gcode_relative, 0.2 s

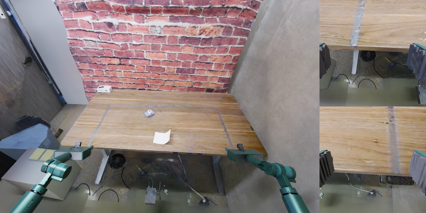R 543 -470 95, 73 -2 -68, -1 -100 2, 80. L 548 475 103, 73 2 -68, 0 -100 -2, 80. Base. Camera 60 -1 879, 75 0 -66, 0 -100 0

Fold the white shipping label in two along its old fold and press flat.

M100 (base) 9.1 -2.2 0.0
